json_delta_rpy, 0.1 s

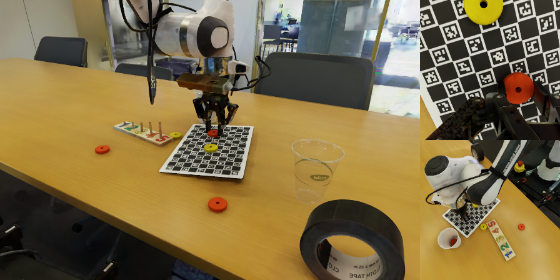R 683 -97 25, 0 0 -100, 12 99 0, 37. Camera -9 -370 352, 83 35 -43, 39 -92 1

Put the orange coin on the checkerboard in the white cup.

{"arm": {"position": {"x": 0.2, "y": 0.5, "z": 12.9}, "rotation": {"roll": 0.0, "pitch": -0.3, "yaw": 0.0}, "grip": 0.00}}
